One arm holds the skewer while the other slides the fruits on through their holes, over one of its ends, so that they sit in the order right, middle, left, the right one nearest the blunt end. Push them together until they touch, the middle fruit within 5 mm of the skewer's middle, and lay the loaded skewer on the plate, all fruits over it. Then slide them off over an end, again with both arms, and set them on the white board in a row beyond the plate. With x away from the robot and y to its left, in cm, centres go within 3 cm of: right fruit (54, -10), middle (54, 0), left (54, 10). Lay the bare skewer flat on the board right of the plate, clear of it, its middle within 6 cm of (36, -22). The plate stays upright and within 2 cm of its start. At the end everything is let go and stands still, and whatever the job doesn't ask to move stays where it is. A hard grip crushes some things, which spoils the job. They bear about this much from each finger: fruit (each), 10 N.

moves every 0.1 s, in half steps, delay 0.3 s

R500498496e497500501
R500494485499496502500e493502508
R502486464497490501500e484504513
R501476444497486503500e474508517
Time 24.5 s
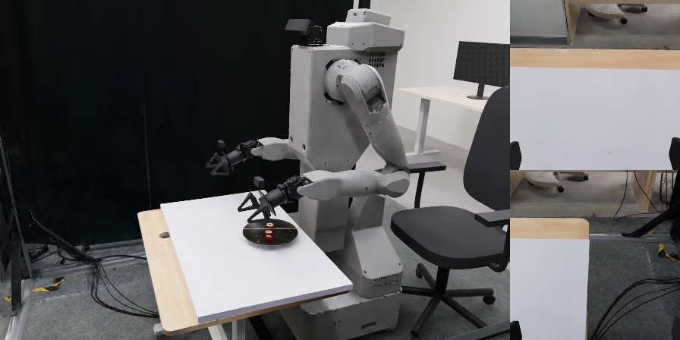C520 R445657695412536468465498594089e595647745 L487657577413535464462501593089e633648641

R502470430497482503500e462510524
R506462416494478504500e455510527
R513458408494474504500e447510530
R522456401496472505500e441510534
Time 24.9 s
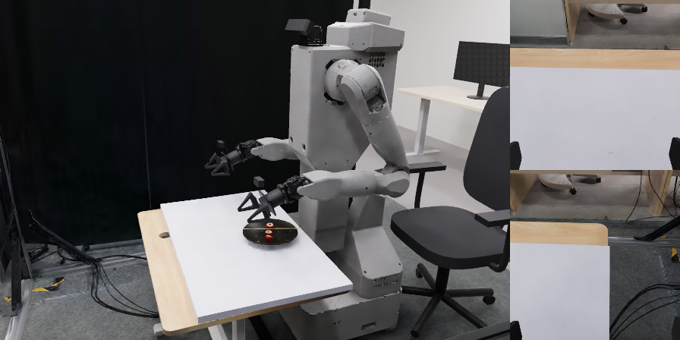C520 R445654683415535460457500590089e591649747 L487657577413535464462501593089e633648641

R532456394499470504500e435508539
R542460396499466504500e427508542
R550464402500466504500e425504543
R561472408503466503500e421500546
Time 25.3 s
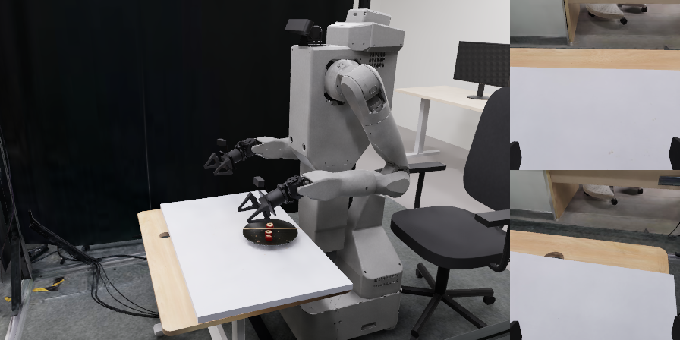C520 R451646661425532442440503580089e580651752 L487657577413535464462501593089e633648641

R572480412506464500500e419496545
R576488425508464501500e417492546
R578496439508464501500e419488547
R584508452511466500500e420484550
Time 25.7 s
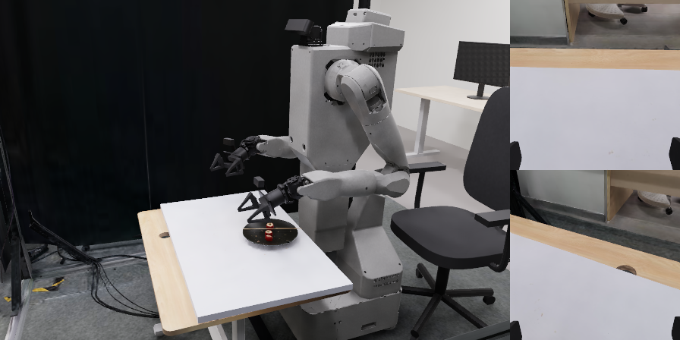C520 R465641640442532425422503562089e566651759 L487657577413535464462501593089e633648641

R584518467515468500500e422480549
R584524478515468500500e425476547
R578530493516470498500e429474547
R573536506518474499500e433470544
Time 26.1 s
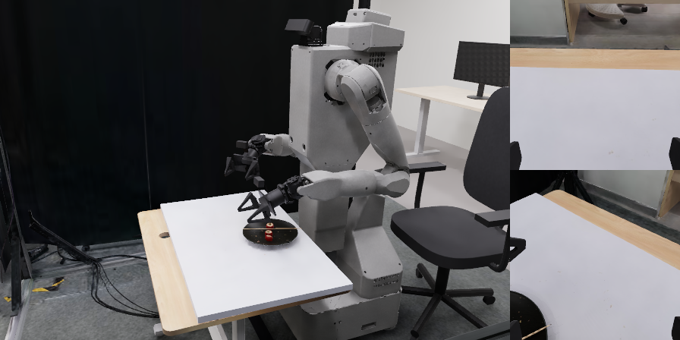C520 R484642627463539416409500540089e551649767 L487657577413535464462501593089e633648641

R568538514518476499500e438470542
R561538520518478499500e446470539
R550536525518482499500e452470534
R543532526516484498500e458472530
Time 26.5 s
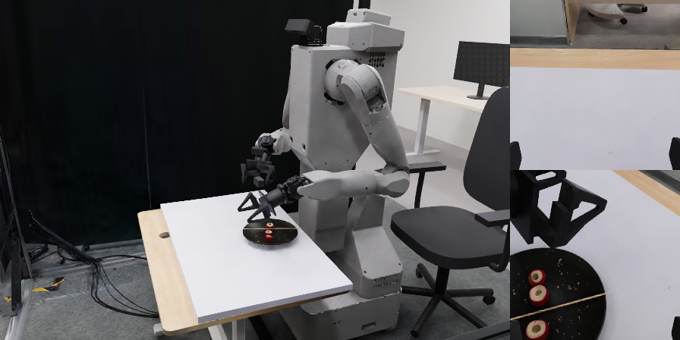C520 R501649626481549415402499521089e538644775 L487657577413535464462501593089e633648641

R534528527512488498500e465474527
R524526525510490497500e475478524
R519520523509494499500e482482519
R509512515504496500500e488488513
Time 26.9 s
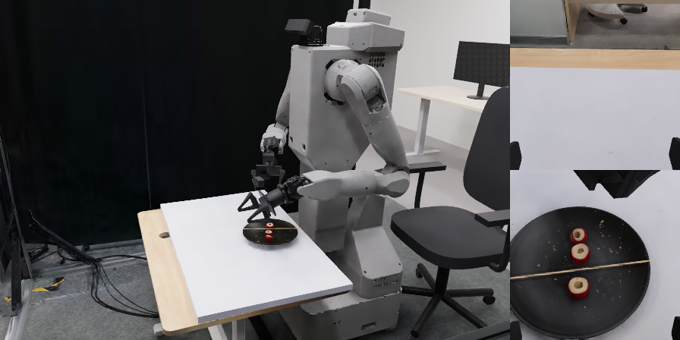C520 R511656630492558419400499510089e530640780 L487657577413535464462501593089e633648641

R506504507e495494507
R500502504
R499502504
R500502504
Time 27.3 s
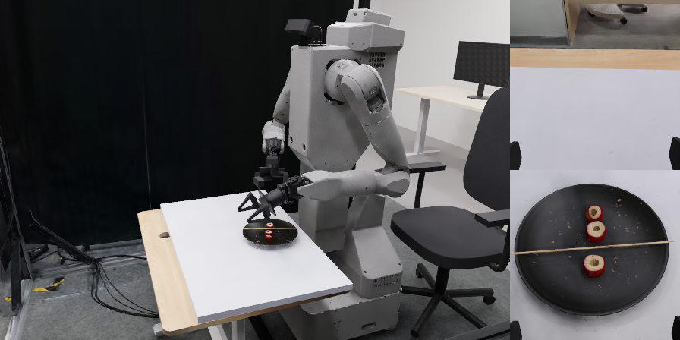C520 R514659633495562421400499506089e527637783 L487657577413535464462501593089e633648641

R500502504
hold
hold
hold
hold
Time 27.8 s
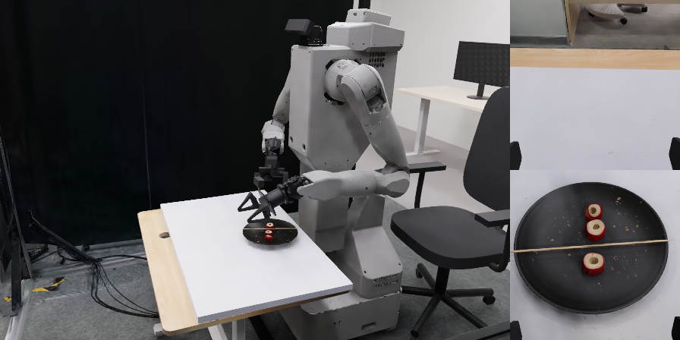C520 R513659633495562421400499506089e526637783 L487657577413535464462501593089e633648641

R500500500500500500460 L526506517500506494460
R502500501500500500460 L549510533503512486460
R500500500500500500467 L567518542503514482460
R501498498500500500487 L572520542503514482470
Re480492501 L564516539504512484486
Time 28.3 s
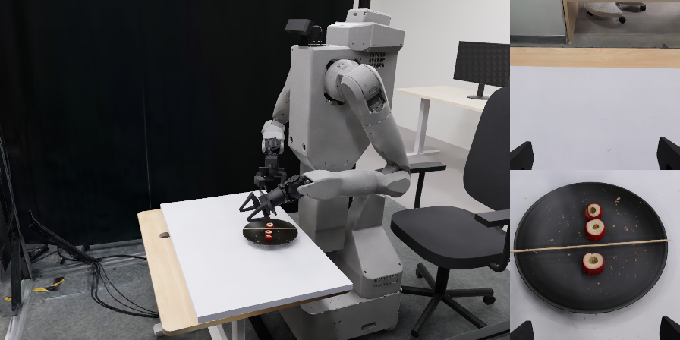C520 R513659633495562421400499506055e526637783 L491657579413538468465501594054e637646640

Re478490502 L562514538504512484500
R496498500 L564516539502514484500
R491498501 L562514538502514484500
L567516538502514484500
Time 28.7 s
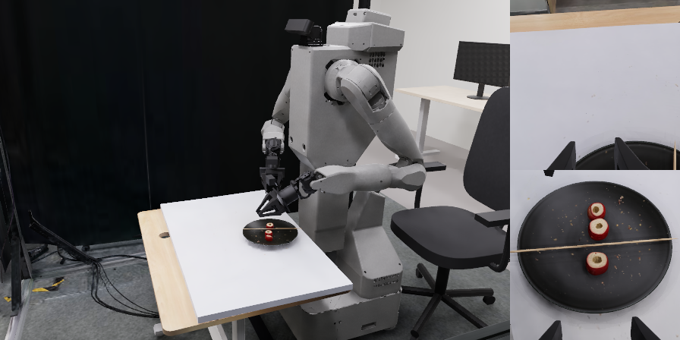C520 R515659633497562422400501505041e525636783 L503660587416548476474502597024e651638639

R504502500 L566514539502514484500
Re476490501 L565516537502512484500
Re473488502 L565516537503512482500
R493498501 L564514539505514483500
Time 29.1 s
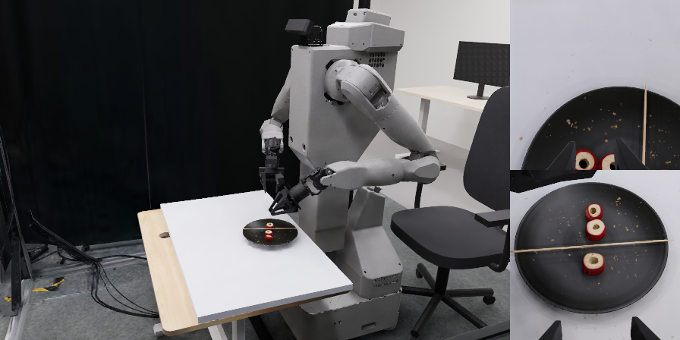C520 R514659633495562421400500506041e523636784 L515662595419557485484502599024e662630637

R494498500 L560512537504514484500
R504502500 L537510519499508491500
R506502500 L524518516500506494500
Re476490501 L517524517501506492500
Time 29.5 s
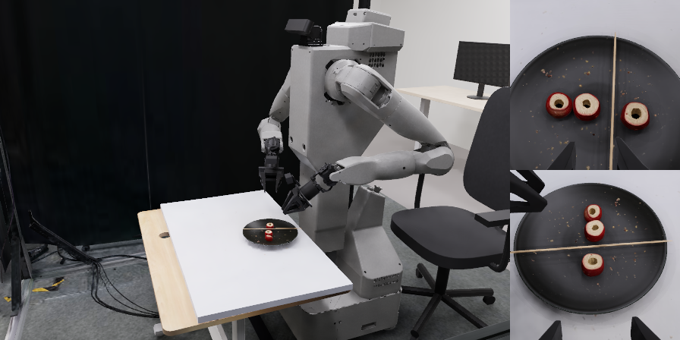C520 R512658633495561421400499506041e521634784 L527665603425566494493501600024e671622634

Re473488502 L516526519501506492500
R494498500 L513518512500504494500
R494498500 L503516503
R504502500 L496518500
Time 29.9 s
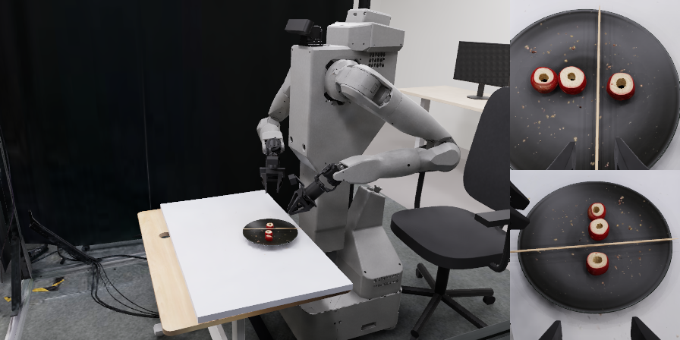C520 R515659633497562422400501505041e520634784 L530668606428569497496501600024e674618632

R506502500 L493520501e490512509
Re478490500 L492514499e490512509
Re474488500 L489512500
R494498500 L490512503
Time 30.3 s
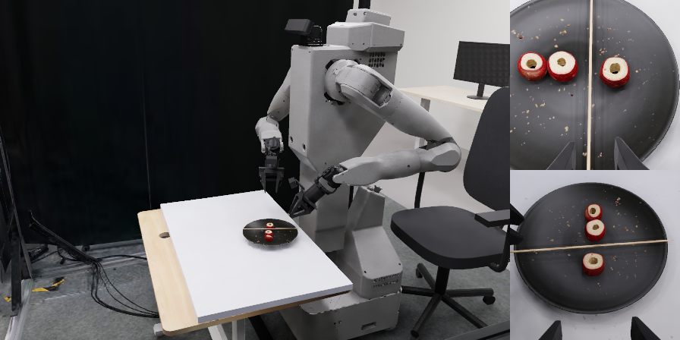C520 R514659633495562421400499506041e517633784 L531672606430571498498501600024e674618632

R494498500 L491512501
R504502501 L494508500
R506502500 L498504499
hold
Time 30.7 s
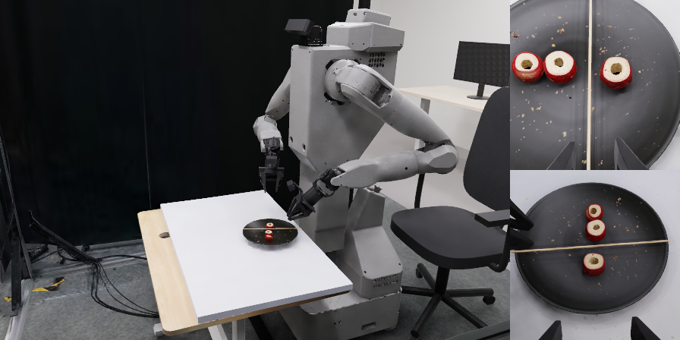C520 R513658633495561421400499506041e515632784 L529674606429571498498501600024e673620632

hold
hold
hold
hold
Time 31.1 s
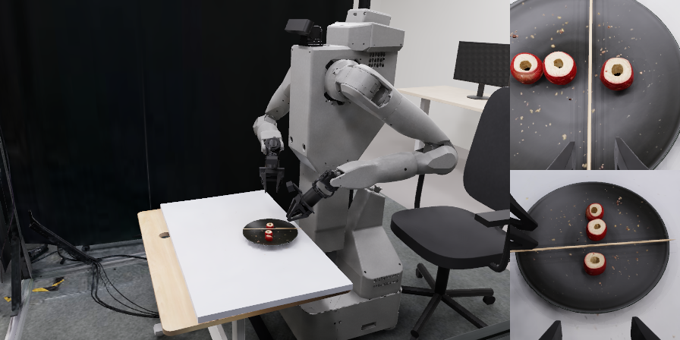C520 R514659633495562421400500506041e515632784 L529674606429571498498501600024e672621632

hold
L491518496
L483532493
L483528493
L483520495
L486518497501502503500
L487520499
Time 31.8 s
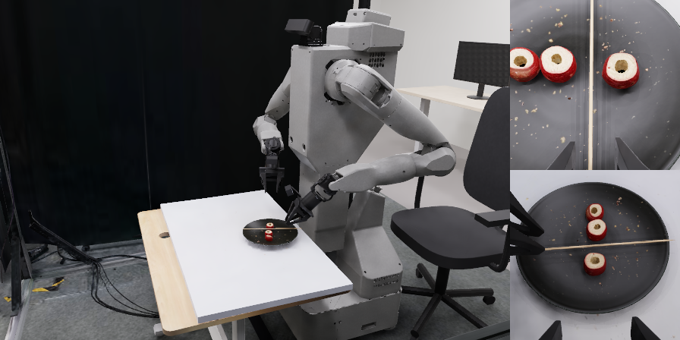C520 R514659633495562421400500506041e515632784 L527680605430571498497501600024e670623632

L491514496
L490510498
L491510501
L491512501
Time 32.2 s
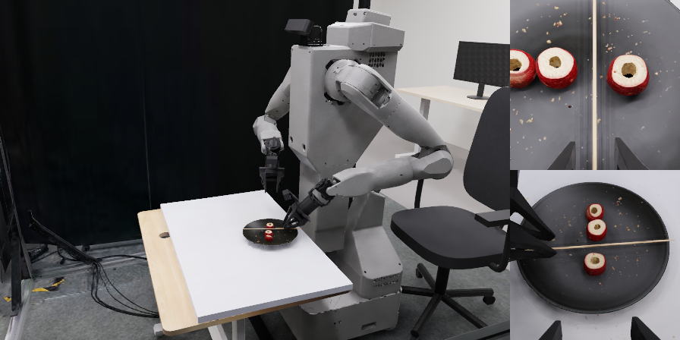C520 R514659633495562421400500506041e515632784 L525683605429570498498501600024e668625631

L492512499
L491508501
L494502500
hold
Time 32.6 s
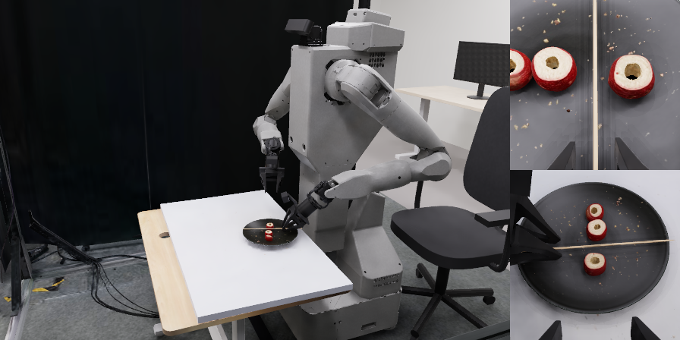C520 R514659633495562421400500506041e515632784 L524685605429570499498500600024e667627630

hold
hold
L498500499500500500477
L498500499500500500477
L500500500500500500490
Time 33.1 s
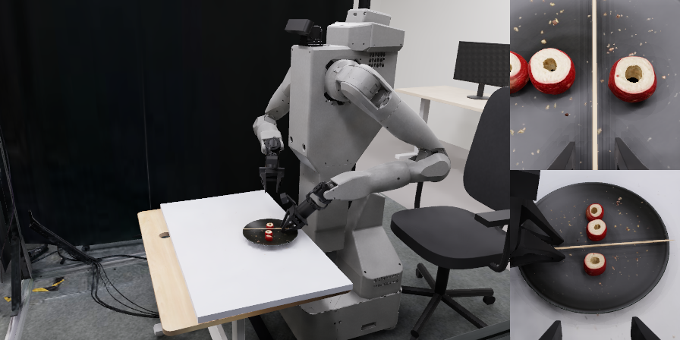C520 R514659633495562421400500506041e515632784 L523686605429570499498500600024e666627630

hold
hold
hold
L498470499500500511499
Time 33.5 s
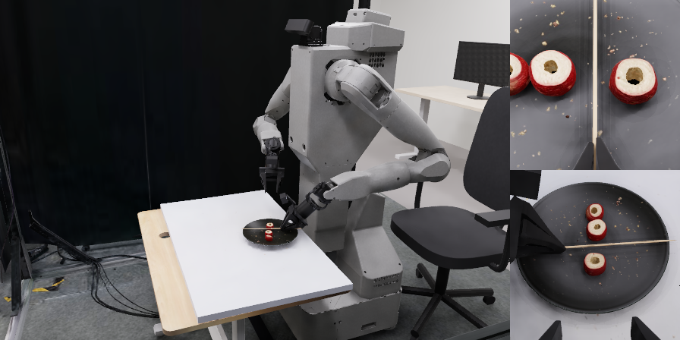C520 R514659633495562421400500506041e515632784 L523685605429570499498500600002e666627630

L497438497501502520499
L503450499500502515499
L497468481502510516499
Re483492500 L487472467506518522499
Re478490500 L481476441506522524499
R494498500 L477486439504526521499
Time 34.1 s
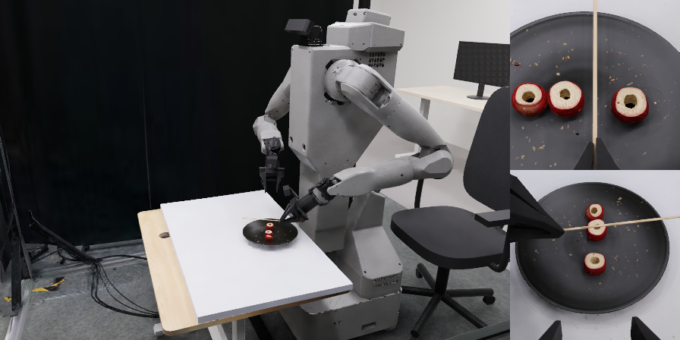C520 R514659633495562421400500506041e514631784 L521676605420560503502498600002e668625628

R492522482506502502500 L474490442506528522499
R502550464512500498500 L473490439506528522499e464524434
R505562450514500497500 L474490440505524519499e460526443
R500556446512500498500e472526431 L471490443505520519499
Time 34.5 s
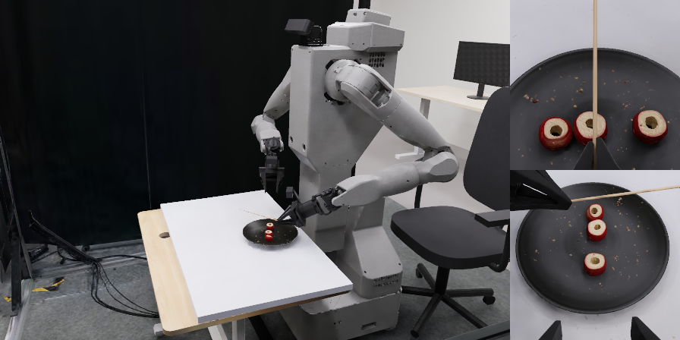C520 R513659633494562422400499506041e512632782 L518672594413545521520494598002e666626616

R501538460507500499500e466510450 L481492462505516515499
R493532465 L481492456503518514499
R486534466503500503500 L479488446505524519499
R496546466 L474490436506526522499
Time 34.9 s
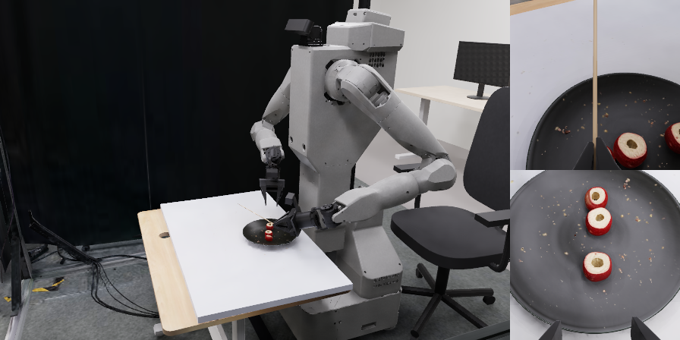C520 R515672624497569428400501505041e511637772 L513671584413533537537493593002e659630604

R505542461 L466484428506524524499e430524433
R506524474e476498473 L469484438504522521499
R504512491e471490486 L474486446504518517499
R494498498 L480490459504516512499
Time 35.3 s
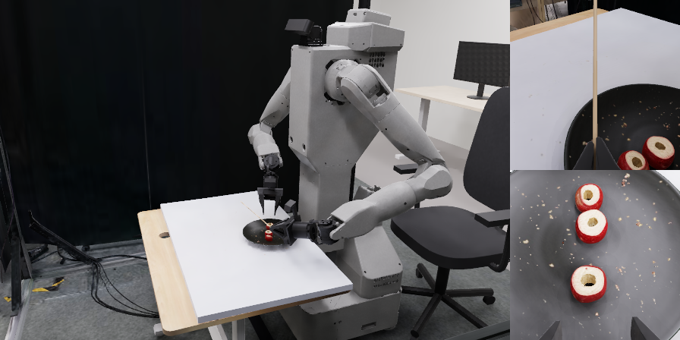C520 R512678618495570429400499506041e508638766 L510669575418518554554494584002e650633593

R487498501 L488494476501508507499
R499502502 L489496478501506507499
R502504501 L493496484503508508499
Re473486498 L489498480502508505499
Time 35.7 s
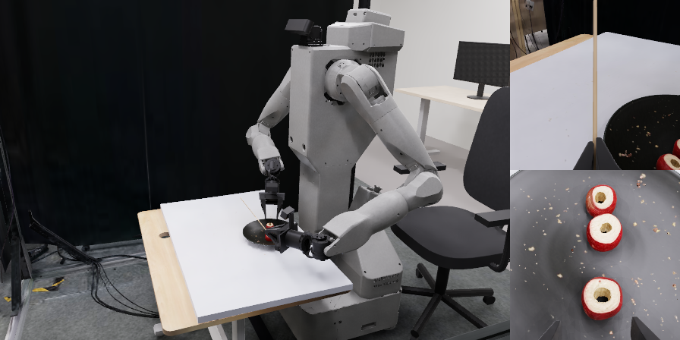C520 R513679616496570429400500506041e506638763 L506667566422509563563498578002e640636585

Re471484497 L489492478501506507499
R491496501 L490490481501506507499
R489496500 L491494484502506505499
R506504502 L493498486502508505499
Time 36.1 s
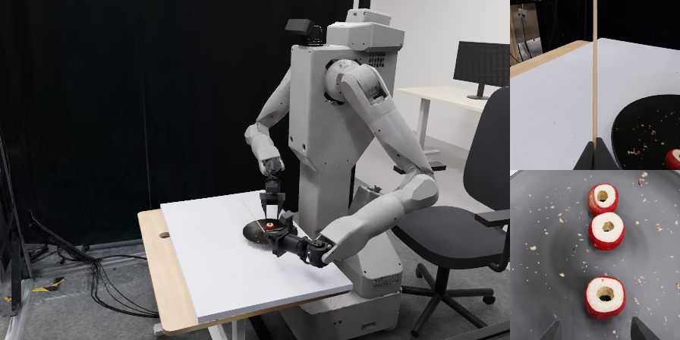C520 R515680616497570429400501504041e504637763 L505666564426504567567499574002e636637582

R508504501 L493496486500504504499
Re480488496 L495496491
Re482490497 L499496497
R494496500
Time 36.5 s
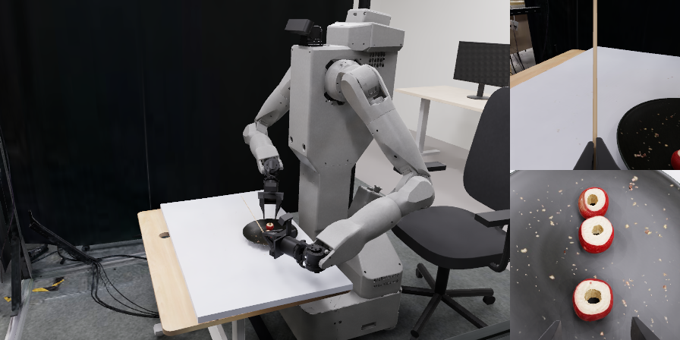C520 R513680616496570429400499505041e502636762 L504666561429500570570500571002e632638580

R494498500
R506504502
R506504502
hold
